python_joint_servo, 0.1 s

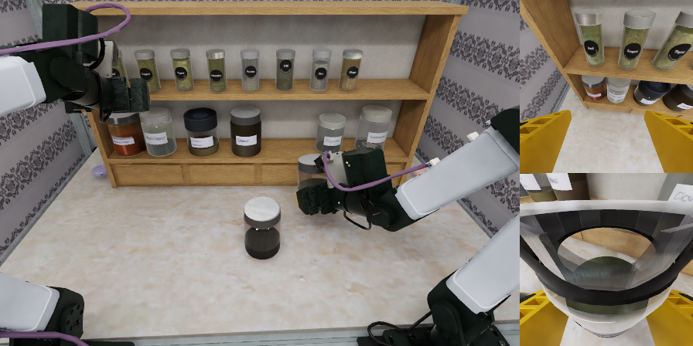R joints 26 80 21 32 4 3, 330 -150 89, 82 34 -47, 38 -92 0, 79. L joints -6 67 66 -28 -12 -7, 373 283 307, 87 9 -48, 9 -100 -1, 92. Camera -229 12 530, 82 -3 -57, -4 -100 0
right.servo_j([0.462, 1.402, 0.370, 0.551, 0.074, 0.045])
right.gripper.move(0.079)
left.servo_j([-0.101, 1.175, 1.160, -0.490, -0.211, -0.120])
left.gripper.move(0.092)

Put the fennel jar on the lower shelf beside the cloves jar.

right.servo_j([0.659, 1.452, 0.560, 0.512, 0.646, 0.213])
right.gripper.move(0.038)
left.gripper.move(0.093)
